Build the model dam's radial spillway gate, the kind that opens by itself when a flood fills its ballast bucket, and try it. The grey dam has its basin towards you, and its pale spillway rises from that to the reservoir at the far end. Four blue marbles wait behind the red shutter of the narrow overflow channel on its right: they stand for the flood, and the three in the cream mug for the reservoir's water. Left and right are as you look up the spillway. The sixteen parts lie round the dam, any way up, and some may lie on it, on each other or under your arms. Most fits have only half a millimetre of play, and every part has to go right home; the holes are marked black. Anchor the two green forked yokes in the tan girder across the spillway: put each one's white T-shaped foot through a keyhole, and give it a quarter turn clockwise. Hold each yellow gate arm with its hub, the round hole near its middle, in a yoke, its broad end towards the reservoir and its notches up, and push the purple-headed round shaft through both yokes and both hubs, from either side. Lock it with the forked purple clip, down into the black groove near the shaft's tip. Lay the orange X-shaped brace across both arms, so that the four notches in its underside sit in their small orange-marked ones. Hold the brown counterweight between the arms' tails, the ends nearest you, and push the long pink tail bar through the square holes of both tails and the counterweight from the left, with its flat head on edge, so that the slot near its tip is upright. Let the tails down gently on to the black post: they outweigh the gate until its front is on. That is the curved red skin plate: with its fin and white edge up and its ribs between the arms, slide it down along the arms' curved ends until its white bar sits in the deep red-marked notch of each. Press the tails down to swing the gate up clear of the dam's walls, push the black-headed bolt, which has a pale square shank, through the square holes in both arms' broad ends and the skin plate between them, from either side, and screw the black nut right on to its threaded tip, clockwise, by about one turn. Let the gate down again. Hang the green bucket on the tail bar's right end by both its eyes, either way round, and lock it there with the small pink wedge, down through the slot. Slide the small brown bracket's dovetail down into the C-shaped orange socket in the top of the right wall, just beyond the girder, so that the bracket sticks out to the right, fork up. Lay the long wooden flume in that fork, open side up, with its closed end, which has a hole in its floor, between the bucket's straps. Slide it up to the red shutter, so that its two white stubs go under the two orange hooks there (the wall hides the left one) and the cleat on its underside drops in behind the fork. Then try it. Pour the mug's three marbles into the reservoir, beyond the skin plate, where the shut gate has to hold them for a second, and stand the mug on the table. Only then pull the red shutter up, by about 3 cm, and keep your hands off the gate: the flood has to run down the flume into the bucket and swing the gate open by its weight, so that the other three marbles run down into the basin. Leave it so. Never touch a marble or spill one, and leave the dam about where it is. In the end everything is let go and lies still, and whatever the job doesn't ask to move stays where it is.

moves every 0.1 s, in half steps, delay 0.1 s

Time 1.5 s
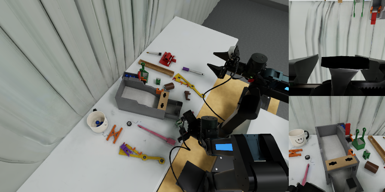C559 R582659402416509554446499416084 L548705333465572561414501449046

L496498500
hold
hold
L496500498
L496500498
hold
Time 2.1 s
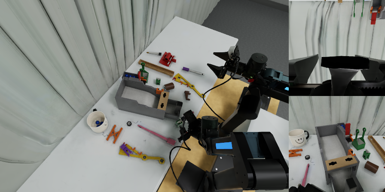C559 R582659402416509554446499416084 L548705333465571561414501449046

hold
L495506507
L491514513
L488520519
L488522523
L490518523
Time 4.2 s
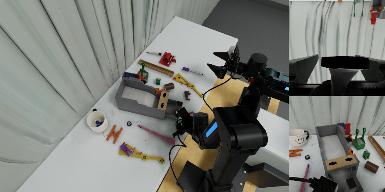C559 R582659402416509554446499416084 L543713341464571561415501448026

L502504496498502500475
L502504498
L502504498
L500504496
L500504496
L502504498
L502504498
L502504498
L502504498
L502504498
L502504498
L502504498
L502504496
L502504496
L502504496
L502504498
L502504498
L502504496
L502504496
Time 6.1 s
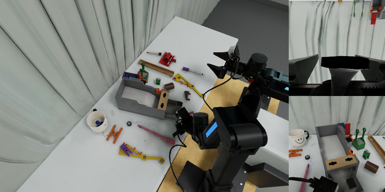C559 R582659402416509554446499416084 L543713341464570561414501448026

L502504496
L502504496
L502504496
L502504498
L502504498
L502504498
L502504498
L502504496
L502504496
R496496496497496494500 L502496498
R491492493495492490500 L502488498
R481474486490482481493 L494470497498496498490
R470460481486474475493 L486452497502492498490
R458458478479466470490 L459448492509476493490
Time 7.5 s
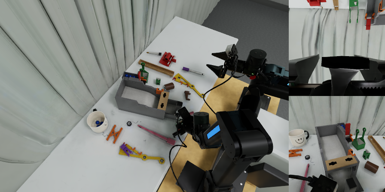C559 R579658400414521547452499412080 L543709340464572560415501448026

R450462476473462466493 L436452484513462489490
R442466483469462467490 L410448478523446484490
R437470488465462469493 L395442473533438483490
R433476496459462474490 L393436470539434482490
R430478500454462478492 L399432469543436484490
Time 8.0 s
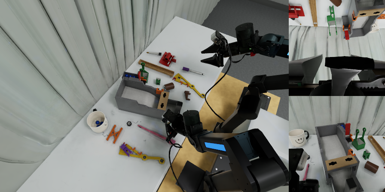C559 R567652397415550516474488404065 L527699335452568555436515425026

R426484509450464482489 L419436497548448478490
R425490515446468485492 L440440526552460473490
R432498520449474491491 L473444573557480463490
R438502524449478495494 L493448603558494457490
R455500518462484497495 L509448620558504453490
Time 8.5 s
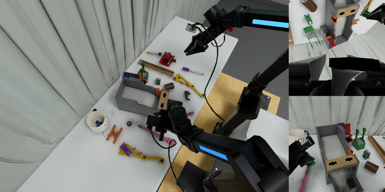C559 R548650403426560469494448415047 L511686340446559560476558422026

R471500513474488500500 L511446621558506451490
R486494503486494501500 L517444619555508447490
R494494501494496503500 L521442615551510443490
R498490500 L524442608547514441490
R496492500 L528444604543518440490
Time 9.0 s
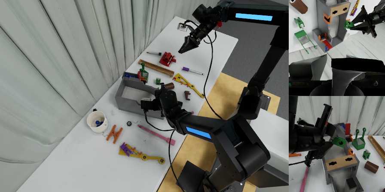C559 R543652405429556456497436423044 L514676367474546585505588453026

R496494500 L531446596539520438490
R496494500 L532444589535524439490
R496494500 L536446581528528437490
R496494502 L539450575524530438490
R498494502 L542456564516534438490
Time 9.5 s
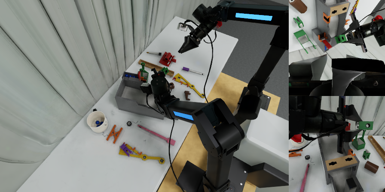C559 R543651405429555456498436423044 L521667387506529596540587471026

L541460556512538439490
L542466542507540443490
L539474533501538450490
L530480521499530464490
L521486512498520476490
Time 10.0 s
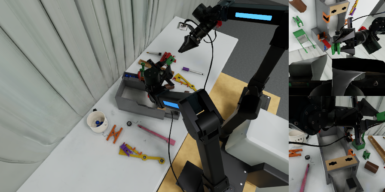C559 R543651405429555455499436423044 L530660400544510589568561460026

L511490505499510488490
L502490504502504496490
L500492504
L500494504
L500494504
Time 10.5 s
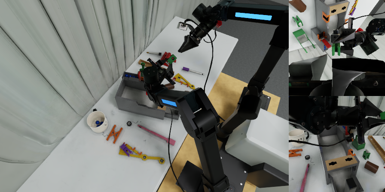C559 R543651405429555455499436423044 L532660400550507586570555455026

L500494504
L500494504
L500494504
L500494504
L500496504
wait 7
R491506495
R483512491
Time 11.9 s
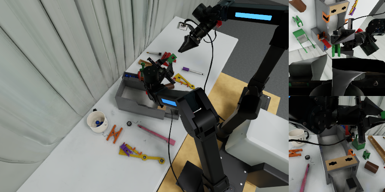C559 R542651405429555455499436423044 L532659401550506586570556455026

R473520486
R471524489
R473522492
R484516497
R488514497
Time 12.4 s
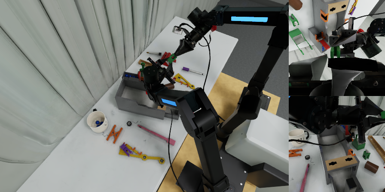C559 R537654402429554454500436424044 L532659401550506586570556455026

R488514495
R485516493
R486516495
R490514497
R490512499
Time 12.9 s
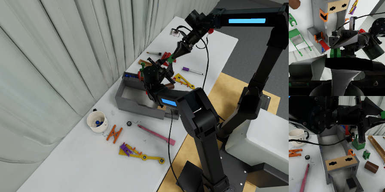C559 R534656400429554454500436424044 L532659401550506586570556455026

R490514497
R492512499
R496508500
R498506502502504498460
R498506502502504498460
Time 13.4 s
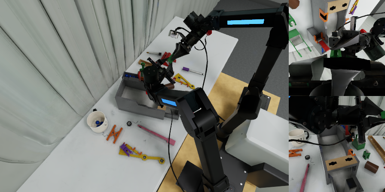C559 R533657400429554455500435424036 L532659401550506586570556455026

R500504502502502498473
R500502500500502498479
R500502500500502498479
R500502500500502498479
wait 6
L500500500500500500514
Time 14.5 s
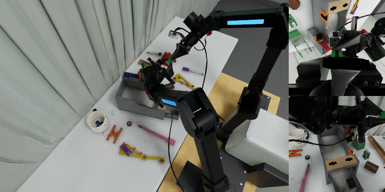C559 R533658400429554455499436423022 L532659401550506586570555455026

L500500500500500500510
L500500500500500500507
hold
hold
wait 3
L498500498
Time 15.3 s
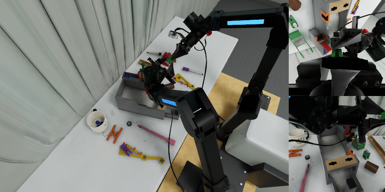C559 R533658400429555456497436424022 L532659401551506586570555455035

L498500496
L491498485
L481498472
L464490455503496506500
R498500500502498500490 L453480444505492514500
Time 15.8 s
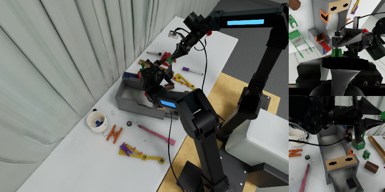C559 R533658400429555456498436424022 L529659398550506587571555455035

R491510493512492497490 L432468440509480529500
R483520486522484494490 L420462439510470541500
R478536474537472489490 L410458434509462551500
R475546466547462486490 L405460428505458558500
R478552462553454483490 L408466420500458562500
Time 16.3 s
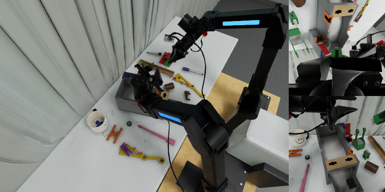C559 R529661396437564456508449414022 L511650383527511596559576474035

R484552461555450483490 L416472413494460563500
R491550463553446483490 L423478403488462563500
R495546462551444481490 L428482396484462564500
R503542464549442482490 L438486391476464564500
R507538463547440482490 L445490386472466563500
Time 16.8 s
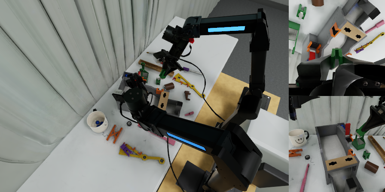C559 R524670387460584464540480410022 L493642363491520598526595483035

R509534467545438482490 L455498380465468559505
R511532469544436480490 L460504375459468558505
R515528468542436478490 L472508372453470555500
R517524470540434478490 L478510371449472553500
R520524474534440479490 L490518368444474547500
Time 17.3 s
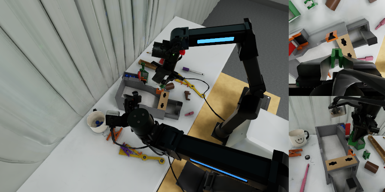C559 R523677377485597482579501439022 L482640334453531583489591459040

R518526480530446481490 L498520366442476543500
R515532491521462484490 L508524365437478538500
R512538495515476489490 L514528366433478534500
R510532501509490491490 L526534369428480527500
R508526501503496494490 L532536371428482523500
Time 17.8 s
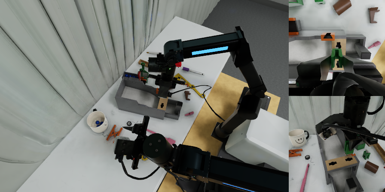C559 R525683372499600499596501473022 L481643302426542553475556421040

R506516503 L537538380431484514505
R506510503 L540536392435486510505
R508508503 L533528423450492505500
R508506501 L525522447464494501500
R508506501 L514512475482498500500
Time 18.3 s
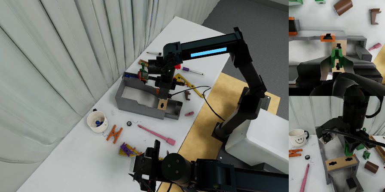C559 R525685372499600500597501476022 L489650275416551517482505402044

R508506501 L507506489492500501500
R508506501 L504502498
R508506501
R508506501
R506504501
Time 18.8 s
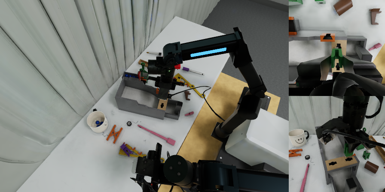C559 R525686372499600500597500476022 L490652273416552514483499401044

R506504501
R508504501
R506502501
R506502501
R506502501
R506502501
R506502501
R506502501
R506502501
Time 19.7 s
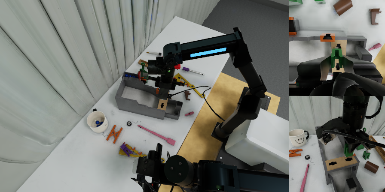C559 R525686372500600500597500476022 L491651273415552514483499402044

R506502501
R504502502
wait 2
R502508502
R502514502
R500512502
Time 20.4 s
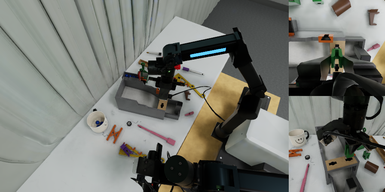C559 R526687372501600500597499476022 L491651273415552514483499402044

R498506502
hold
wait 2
R498504500
R500508500
R500512500
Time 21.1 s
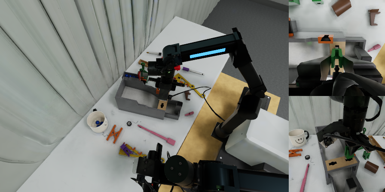C559 R526688372501600500597499476022 L491651273415552514483499402044

R500514500
R498514500
R498516500
R498514498
R498510498
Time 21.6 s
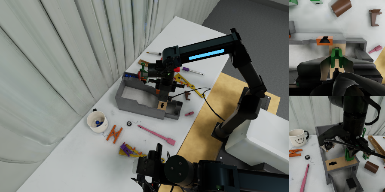C559 R526691372502600500597499475022 L491651273415552514483499402044

R498506498
hold
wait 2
R498502498500508502490
R498502498500516502490
R498500498500528502490
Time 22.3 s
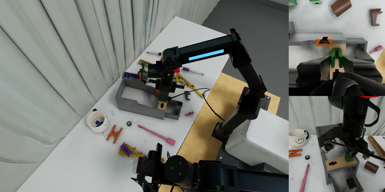C559 R526692372501600501597499474022 L491651273415552514483499402044

R498500500500538500490
R498500500500542500490
R500500498500542500490
R500500498500542502490
R498500498500542502490
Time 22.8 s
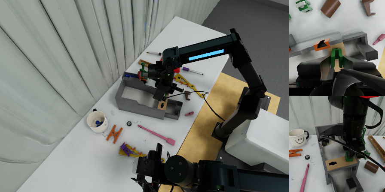C559 R526692372502600501585499447022 L491651273415552514483499402044

R498500498498544500490
R498500500498544500490
R500500498498542500490
R498500498500542500490
R498500498500544502490
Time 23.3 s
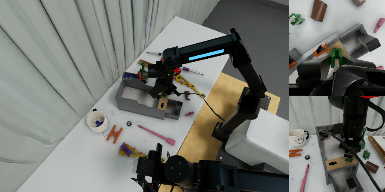C559 R527692372502600500563499423022 L491651273415552514483499402044

R498500498500544502490
R498500500500542502490
R498500500498542502490
R498500498498542502490
R498500498500544500490
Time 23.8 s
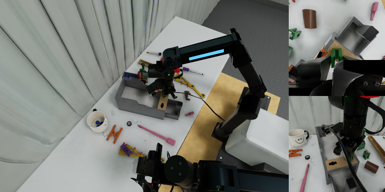C559 R527692372501600500535500406022 L491651273415552514483499402044

R498500498500544500490
R498500500500544500490
R498500500500542500490
R498500500500542502490
R498500500500544502490
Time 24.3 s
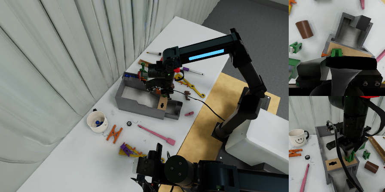C559 R527692372501600500503500400022 L491651273415552514483499402044

R498500500500544502490
R498500500500536500490
R498500500500530500490
R498500500500518500490
R498500500500508502490
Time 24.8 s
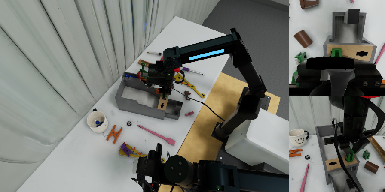C559 R527692372501600500476500403022 L491651273415552514483499402044

hold
hold
hold
hold
hold
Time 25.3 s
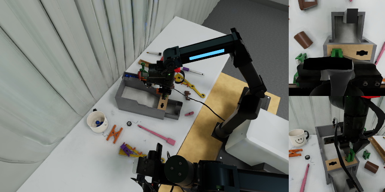C559 R527692372501600500474500403022 L491651273415552514483499402044

hold
R498500500500500500514
R498500500500500500510
R498500500500500500507
hold
hold
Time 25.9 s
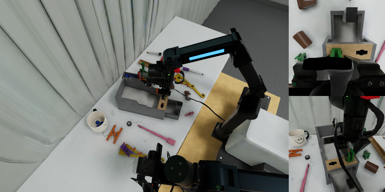C559 R526692372500600499473499404032 L491651273415552514483499402044

hold
R502496502
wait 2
R502496502
R502482502
R500470500
R495458511501500506500
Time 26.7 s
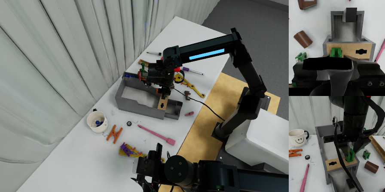C559 R526690372500600499473499404032 L491651273415552514483499402044

R492452521499498512500
R478452550499498528506
R465454576498496544506
R458478592503494554508
R456498594507492558505
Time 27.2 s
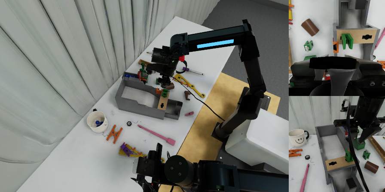C559 R523682382481598498473493404038 L491651273415552514483499402044

R463534584513492553500
R473558575515492549500
R494572565518492545500
R507570560520494544500
R521550550522494542500
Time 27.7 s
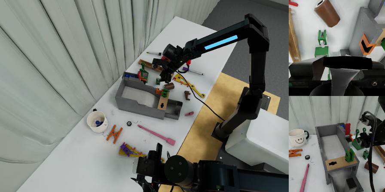C559 R522698400450586504479492403041 L491651273415552514483499402044

R528532542522494540500
R521508528519494532500
R510494517516496525500
R497486508510496517500
R494486505505496510500
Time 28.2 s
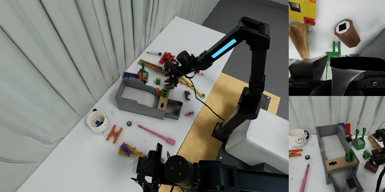C559 R530707407434574512481499402041 L491651273415552514483499402044

R494486503503498506500
R496490500
R496492500
R496492500
R496492500
R496492500
R496492500
R496492500
R496492500
R498492500
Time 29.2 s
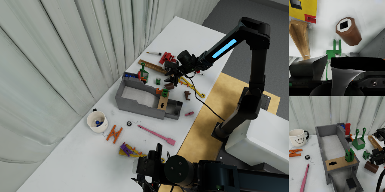C559 R530706407432572513482500402041 L491651273415552514483499402044

R498494500
hold
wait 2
R492504501
R486512503
R476520504
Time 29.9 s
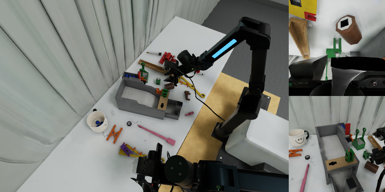C559 R529706408431571513482500402041 L491651273415552514483499402044

R474524502
R476520502
R486514503
R488512505
R488512505
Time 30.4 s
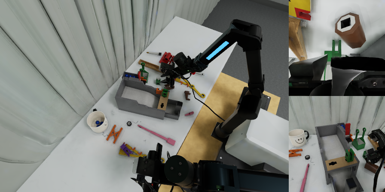C559 R524710408431571512483500401041 L491651273415552514483499402044

R488514503
R488514503
R492512503
R492510503
R490510503
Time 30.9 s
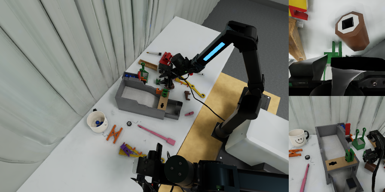C559 R522712409431571512483500401041 L491651273415552514483499402044

R494508503
R498504502
R500504502500502500460
R500504502500502500460
R500504502500502500475
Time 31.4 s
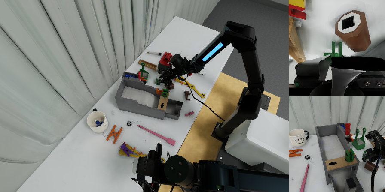C559 R521713409430571512483500401026 L491651273415552514483499402044

R502506502500502498479
R502506500500502500479
R502506500500502500479
R500506502
R500504502
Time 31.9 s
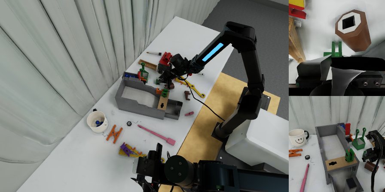C559 R521713409430570512483501401022 L491651273415552514483499402044

R502504502
R502504500
R500504502
R500504502
R502504500
R502504502
R500506502
R500504500
R500504500
R502504502
R502504502
R500504502
R500504500
R502504500
R502504502
R500504502
R502504502
R502504500
R500506500
R500504502
R502504502
R502506502
R502504500
R500504500
R502506502
R500496500 L495498514500508498500
R500488502 L491494531498516496500
R502472500496502498490 L482482570493536495500
R500458500494504499490 L479476600491554491500
R504462496478510496490 L481478624491566491500
